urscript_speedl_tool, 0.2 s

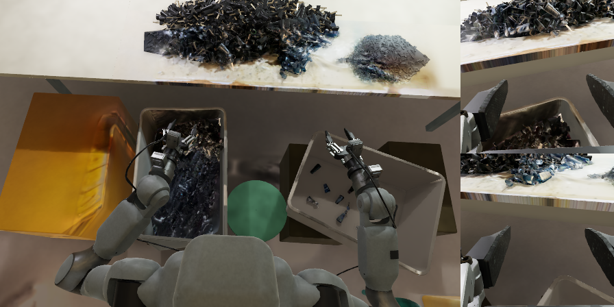R 380 996 455, -18 32 93, 98 4 17, 71. L -161 992 485, 24 33 92, 97 0 -25, 72. Camera 1087, 0 94 35, 100 0 0

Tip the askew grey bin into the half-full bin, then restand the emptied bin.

speedl(in_tool([-0.064, 0.111, -0.012, -0.03, -0.33, 0.25]), a=5) # right
rq_move(76) # right
speedl(in_tool([-0.064, 0.130, 0.016, -0.24, -0.35, -0.06]), a=5) # left
rq_move(77) # left
